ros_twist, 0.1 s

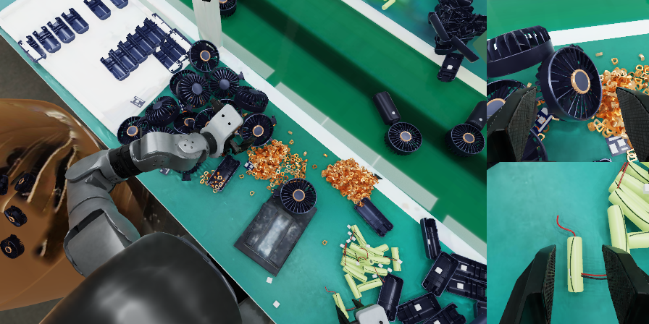R 202 -223 50, 30 59 -75, 89 -46 -1, 33. L 326 188 107, 84 -10 -53, -15 -99 -5, 59. Camera 117 -10 708, 23 23 -95, 70 -72 0

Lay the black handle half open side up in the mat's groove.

right_twist: {linear: {x: 0.000, y: 0.000, z: 0.000}, angular: {x: 0.00, y: 0.00, z: 0.00}}
right_gripper: {position: 0.032}
left_twist: {linear: {x: -0.051, y: -0.025, z: -0.051}, angular: {x: -0.07, y: 0.21, z: 0.36}}
left_gripper: {position: 0.058}
